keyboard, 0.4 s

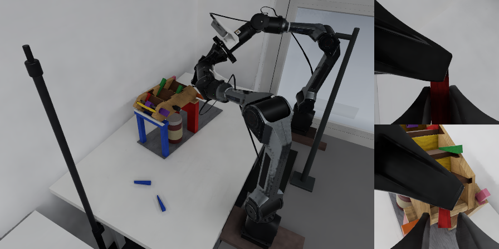R 89 451 949, -79 58 -22, -42 -23 88, 21. L 61 441 933, -2 4 100, -55 83 -5, 13. Camera 775, 0 63 78, 100 0 0

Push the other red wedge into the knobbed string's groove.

R> d17 r12 w4 x1 L> x13
